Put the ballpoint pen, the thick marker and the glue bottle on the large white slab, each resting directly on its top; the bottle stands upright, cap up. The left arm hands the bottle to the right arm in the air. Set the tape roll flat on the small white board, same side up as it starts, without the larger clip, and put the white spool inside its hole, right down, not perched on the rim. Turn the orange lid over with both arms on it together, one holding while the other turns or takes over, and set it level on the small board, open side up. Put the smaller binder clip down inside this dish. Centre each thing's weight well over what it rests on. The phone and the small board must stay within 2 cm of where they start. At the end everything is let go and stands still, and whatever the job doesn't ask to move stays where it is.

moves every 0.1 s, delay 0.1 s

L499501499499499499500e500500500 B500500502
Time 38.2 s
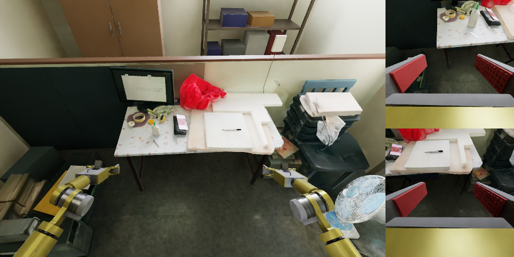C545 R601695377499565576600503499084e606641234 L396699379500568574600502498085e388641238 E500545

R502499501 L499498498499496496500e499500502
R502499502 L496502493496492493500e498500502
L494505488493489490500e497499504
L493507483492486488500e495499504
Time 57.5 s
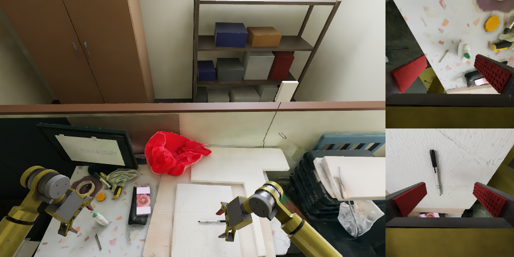C546 R532720315463593499503500400084e602643251 L390709316500600498531502595085e380641245 E500545

B518493500
B519493500
B519493501
B519494501
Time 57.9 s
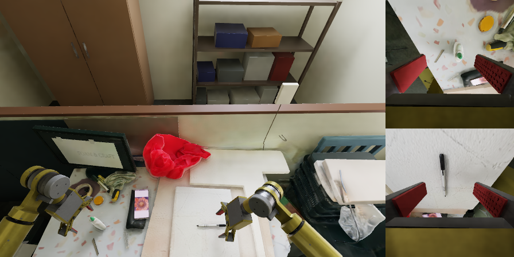C546 R530721315463593499501500400084e599644250 L388710318500600498533502595085e377642248 E500545

B518494501
B518494501
B513495500
B509496500
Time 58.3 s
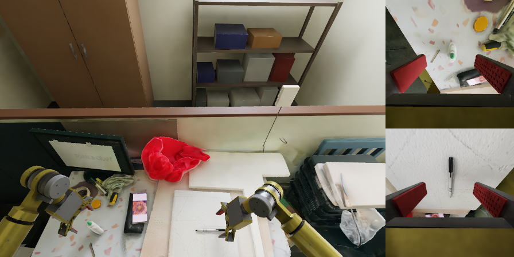C545 R531720314463593498503500400084e601643251 L388710314500600498530502595085e379642243 E500545

B505497500
hold
hold
hold
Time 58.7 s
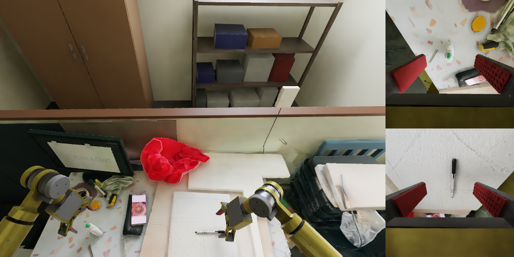C545 R530721314463593499502500400084e599645250 L387711316500600498532502595085e377643245 E500545

hold
R496504499500500500495
R492507498501500500495
R494504498500500500492
R494505497500500500492
R491507498500500500492e503500503
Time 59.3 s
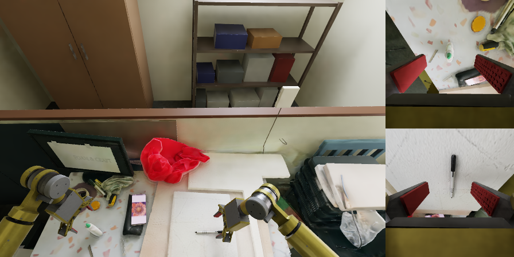C545 R527723314463593499502500400076e598645249 L387711316500600498532502595085e377643245 E500545

R494504497500500500492e506499506
R494504498500500500492
R491508497500500500492
R494505498500500500492
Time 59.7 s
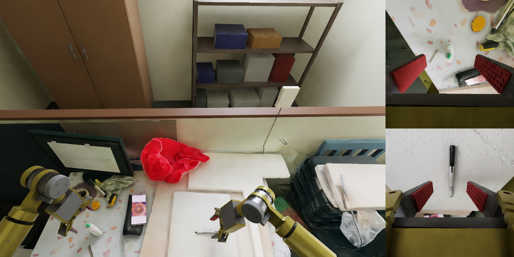C545 R524726313463593499502500400063e599645250 L387711316500600498532502595085e377643245 E500545

R494505498500500500492
R492508498500500500492e502499504
R494511498500500500492e505499506
R498513500500500500492
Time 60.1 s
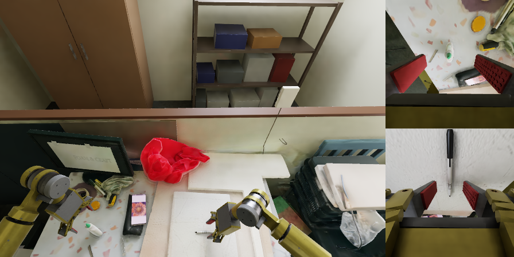C545 R519729311462593499502500400050e597645251 L387711316500600498532502595085e377643245 E500545

R500511499500500500492
R500507500500500500492
R500503500500500500492
R500500500500500500492
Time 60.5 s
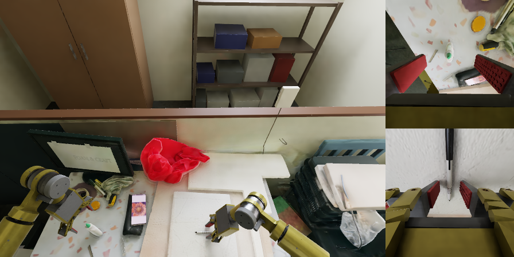C545 R519733311462593499502500400038e598644252 L387711316500600498532502595085e377643245 E500545

R500500500500500500492
R500500500500500500492
R500500500500500500492
R500500500500500500492
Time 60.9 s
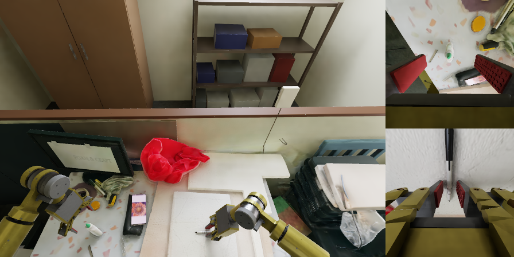C545 R519733311462593499502500400025e598644252 L387711316500600498532502595085e377643245 E500545

R500500500500500500492
R500500500500500500492
R500500500500500500493
R500500500500500500494
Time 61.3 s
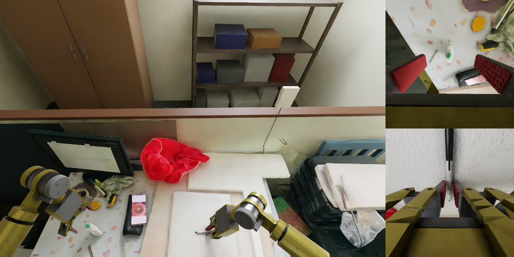C545 R519733311462593499502500400013e598644252 L387711316500600498532502595085e377643245 E500545

R500500500500500500495
R500500500500500500495
R500500500500500500495
R500500500500500500495
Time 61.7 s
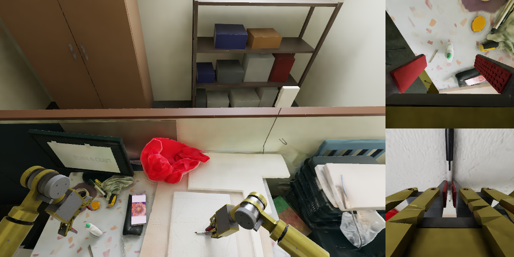C545 R519733311462593499502500400008e598644252 L387711316500600498532502595085e377643245 E500545

R500480500500500500506
R500460500
R499454501e507498508
R499455501e506497511
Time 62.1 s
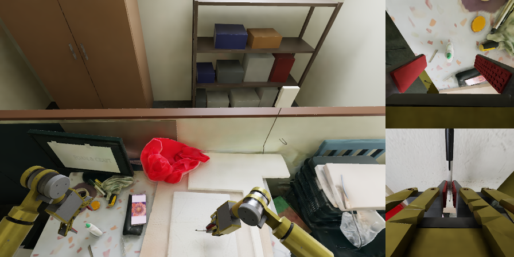C545 R519722311462593499501500400009e598644252 L387711316500600498532502595085e377643245 E500545

R500475501
R499494501
hold
hold
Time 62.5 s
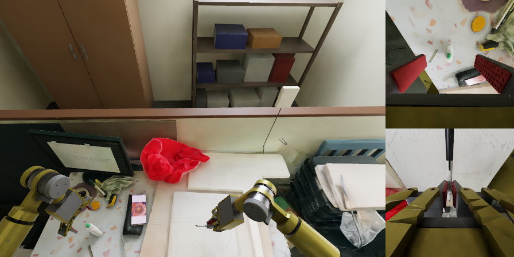C545 R519712312462592500501501400009e600644254 L387711316500600498532502595085e377643245 E500545

hold
R503501507500503500500e500500500
R513503524500511499500e499500500
R526506545501521499500e499500499
R541508560501530500500e499500498
R555510566500536500500e497500498
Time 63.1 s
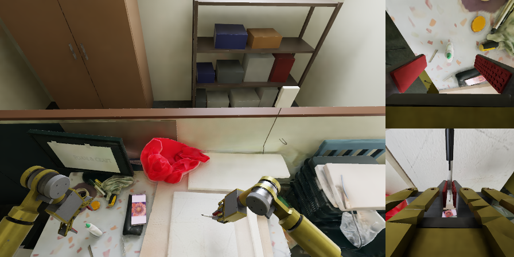C545 R529715325464593509478501402009e600644254 L387711316500600498532502595085e377643245 E500545

R567512564500539500500e496499498
R576513557500540500500e495500497
R580515546500539500500e495500497
R575515533500535501500e495500496
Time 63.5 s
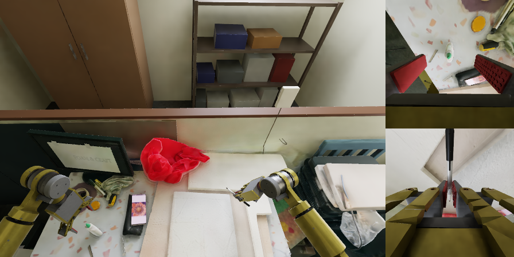C545 R560721351476593528426501433009e598643253 L387711316500600498532502595085e377643245 E500545

R566514519500529501500e495500497
R551511510500522501500e495500497
R529507504499513500500e497500500
R510503501499505500500e499500501
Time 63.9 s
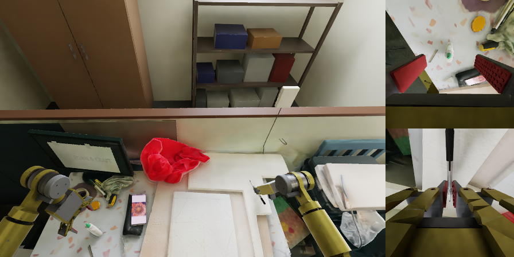C545 R586726359488593535406500467009e596643252 L387711316500600498532502595085e377643245 E500545

hold
hold
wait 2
R500502500 L501506499500499500495
R500504500 L502511498500498500495
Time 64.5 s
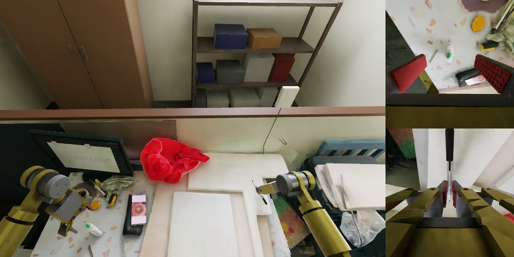C545 R587726359489593535405500469009e596643252 L387711316500600499531501595084e377643245 E500545

R500505501 L502513497500498500492
R500505501e514501500 L502513498500498500492
R500504500e517501499 L501513498500498500492
R502504500 L501513499500499500492
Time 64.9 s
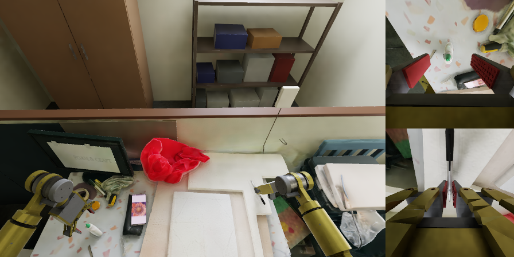C545 R586728360488593536405499470009e598643253 L388716316500600499529501596073e378643243 E500545

R500505500 L501513499500499500492e508502497
R500504500 L500513499500500500492e508502497
R501504500e509500499 L501513499
R501504500e510500499 L500513499
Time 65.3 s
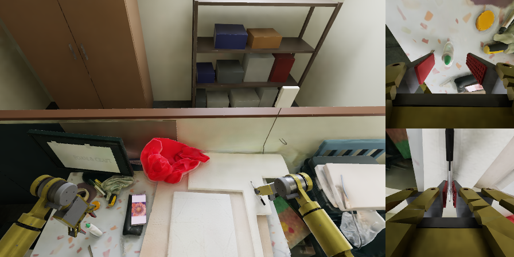C545 R586730360488593535405500470009e600643253 L388722316500600500528500596060e381644241 E500545

R501504499 L500513499
R500503500 L500513499
R500502500 L500513499
R500502500 L500513500
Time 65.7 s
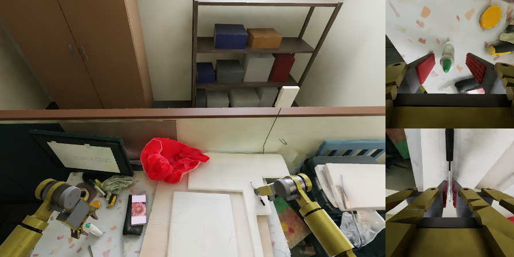C545 R586731360488593535405500470009e602643253 L388728315500600500528500596060e381644241 E500545

R501502500 L500509500
R501502500e508500499 L500506499
R500501500501500500540e507500499 L500503500500500500495
R501501500501500500540 L500501500499500500495
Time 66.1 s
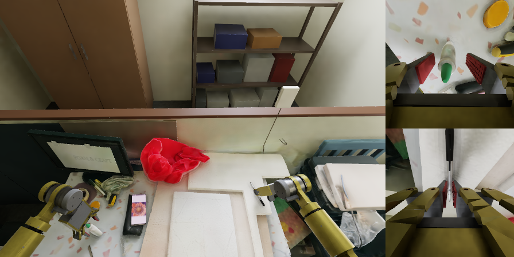C545 R586732360488593536405500470013e603643253 L388731315500600499528501596059e381644240 E500545

R500501499500500500540 L500500500500500500492
R500500499500500500523 L500500500500500500492
R500500500500500500510 L500500499500500500492
L500500500500500500492
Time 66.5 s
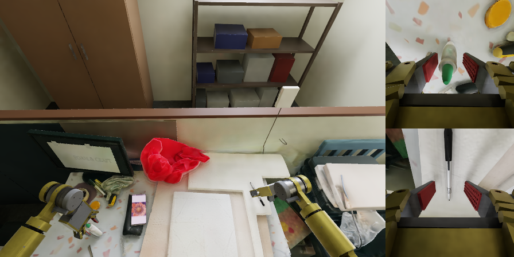C545 R586732360488592536405500470057e604643253 L388732315500600499528501596047e381644241 E500545

L500500500500500500492
L500499501500500500492
L500500500500500500492
L500500500500500500492
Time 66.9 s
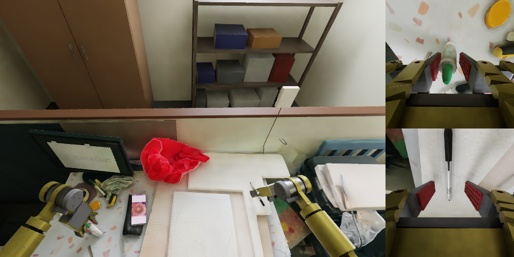C545 R586732360488592536405500470058e604643252 L388731315500600499528501596035e381644241 E500545

L500500499500500500492
L500500500500500500492
L500500500500500500492
L500500501500500500492
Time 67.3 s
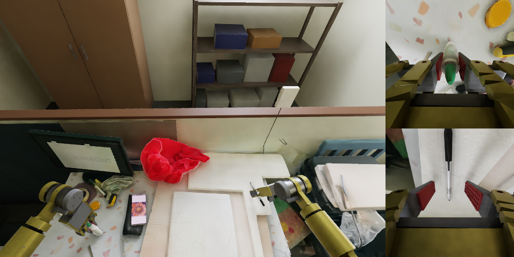C545 R586732360488592536405500470058e604643252 L388731315500600499528501596025e381644241 E500545

L500500500500500500495
L500500500500500500495
R500498500 L500494500500500500506
R500497500 L500488500
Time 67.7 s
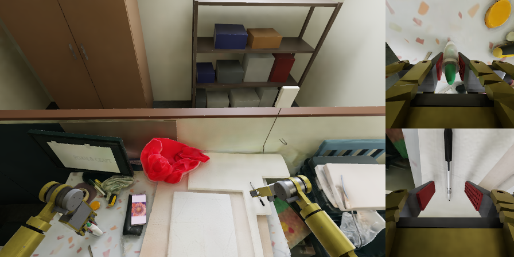C545 R586732360488592536405500470058e604643252 L388731315500600499528501596024e381644241 E500545

R500497500 L501487500
R500497500 L501487500
R500497500 L500489501
R500497500 L503490501
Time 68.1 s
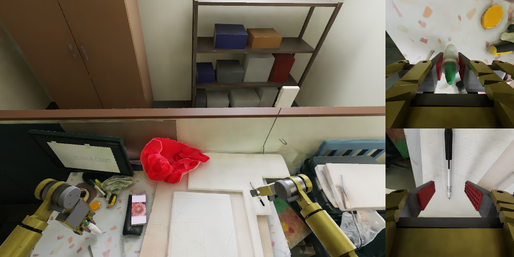C545 R586731360488592536405500470058e604643252 L388726315500600499528501596024e381644241 E500545

R500497500 L506488501
R500498500 L506488500
R500498500 L505489500
R500498500 L505489501
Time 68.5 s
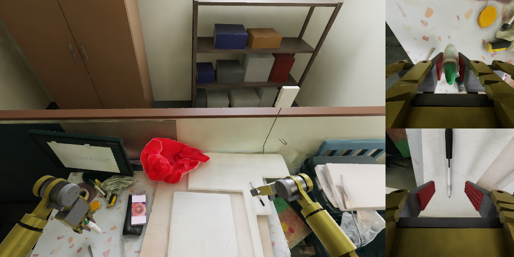C545 R586730360488592536405500470058e604643252 L390721314500600499528501596024e382644241 E500545

R500498500e505499502 L505490501e509501503
Re506499502 L504492501e510501502
R501499500 L504494500
R500498500 L504494500
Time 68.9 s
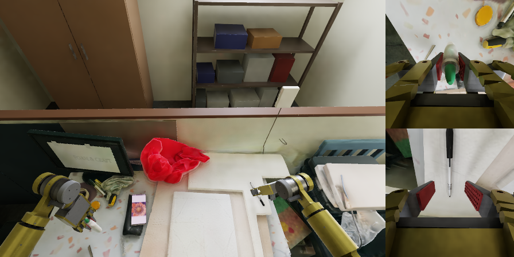C545 R586729360488592536405500470058e605643253 L392717315500600499528501596024e385645242 E500545

L504493501
R500499500 L504494501
L503495500
R500499500 L502495500
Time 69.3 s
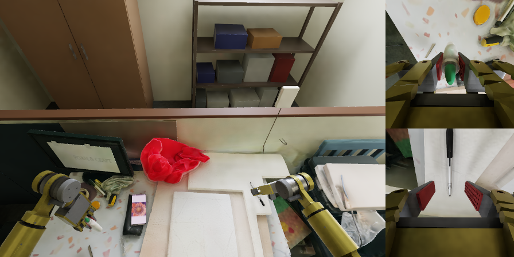C545 R586728360488592536405500470058e606643253 L393714314500600499528501596024e386645243 E500545

L503496500e509501502
R500499500 L502497500e510501501
L503497500
R500499500 L502497500
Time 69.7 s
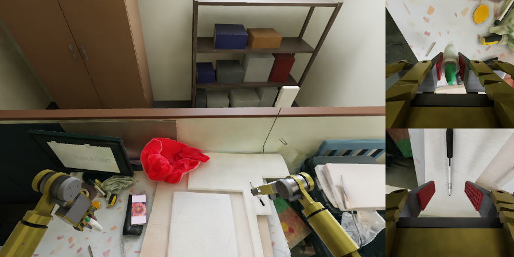C545 R586728360488592536405500470058e606643253 L395713314500600499528501596024e388645243 E500545

L502497501
L502497501
R500499500 L501498500
L501498500
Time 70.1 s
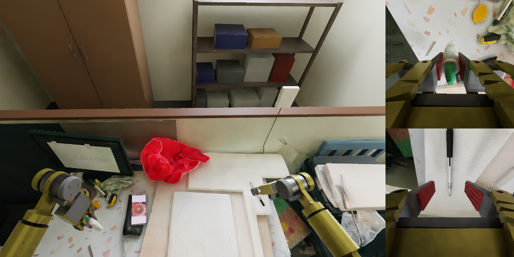C545 R586728360488592536405500470058e606643253 L395711314500600499528501596024e389645244 E500545

L501498500e509501501
R500499500 L501498500e510501501
L502498500
L502498500
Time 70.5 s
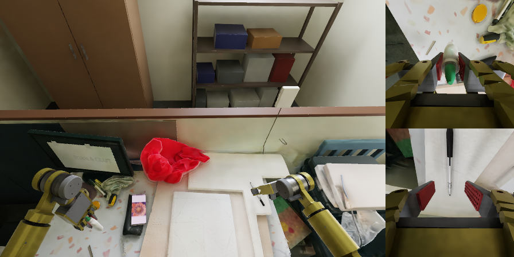C545 R586728360488592536405500470058e606643253 L396711314500600499528501596024e392645244 E500545

R500499500 L502498501
L501498501
L501498500
L501498500
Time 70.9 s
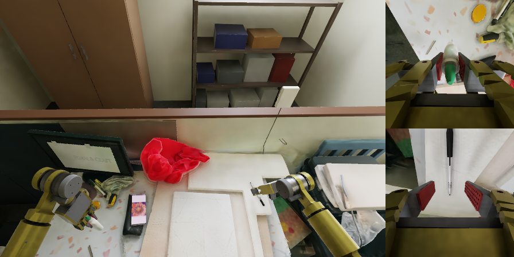C545 R586727360488592536405500470058e606643253 L396710314500600499528501596024e392645244 E500545

hold
hold
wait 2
R490497503501497501500e500499503
R463490510503489503500e502498508
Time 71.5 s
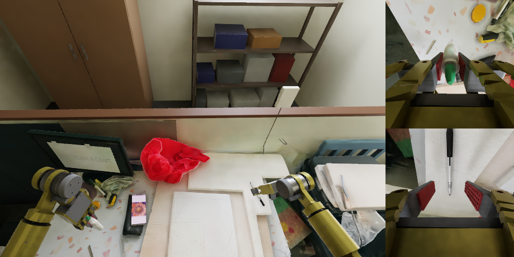C545 R585727360488592536405500469058e606643253 L396709314500600499528501596024e392645244 E500545

R429482514506480506500e503496515
R402474511509473509500e504495519
R387469499510468511500e504493522
R382467482511465511500e504492524
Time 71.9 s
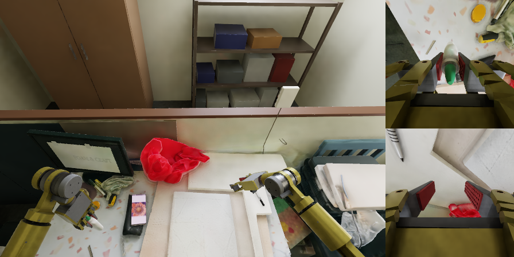C545 R550718365465585538421495439058e607641260 L396709314500600499528501596024e392645244 E500545

R386468466510466511500e504491524
R399473452508468510500e502490524
R417478446507471508500e502490522
R437485447505477507500e502491518
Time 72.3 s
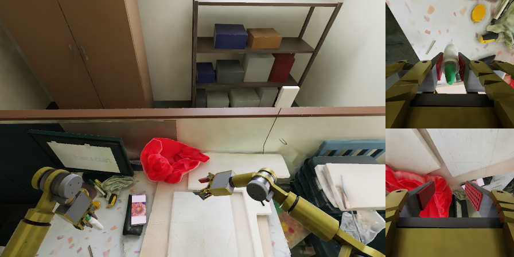C545 R502704349435572524462497407058e608637269 L396709314500600499528501596024e392645244 E500545

R458490457504483505500e502493513
R479496473502490502500e501496507
R493499490501496501500e500499503
hold
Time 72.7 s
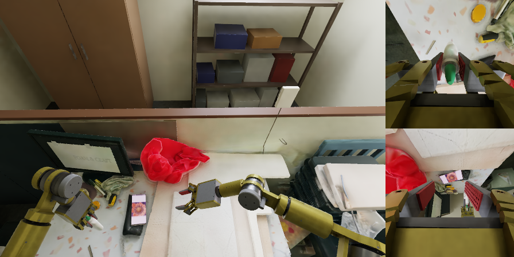C545 R486701333426567512484500401058e609635275 L396709314500600499528501596024e392645244 E500545

hold
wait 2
L506500503e501500503
L520499511500500498500e502499511
L539498521501500495500e504498520
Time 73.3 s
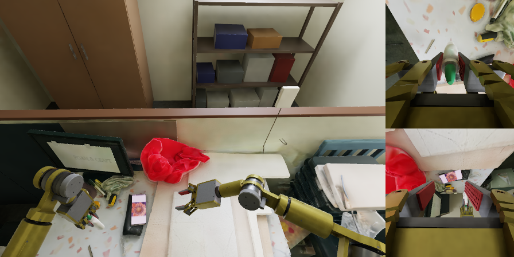C545 R485701333426566512484500401058e609635275 L399709316500600499528501596024e393645246 E500545

L556496529501500494500e506496528
L568494531501501494500e508493536
L575490530501501494500e509490541
L577488525499501496500e510486545
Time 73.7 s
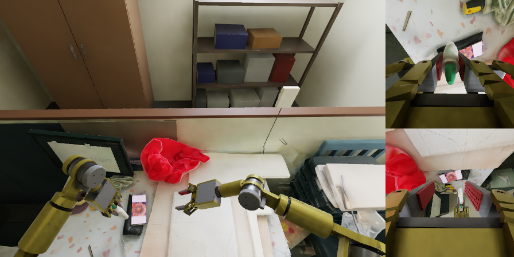C545 R485701333426566512484500401058e609635275 L425707327509600500527498596024e396643259 E500545

L574486520499501498500e512482548
L566487514499500500500e512480545
L555489510499498502500e513477543
L543491507499497504500e512475540
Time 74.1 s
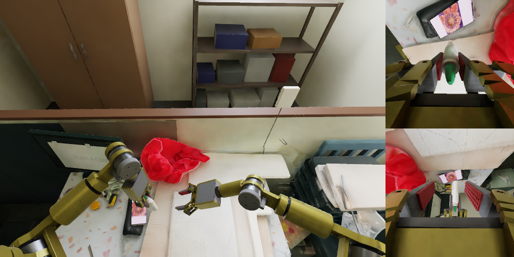C545 R485701333426566512484500401058e609635275 L456703333512599497525500597024e401635278 E500545

L531493506500496506500e512474536
L521496505501496507500e511476530
L512497505501496506500e509479524
L506498504501497505500e507484517
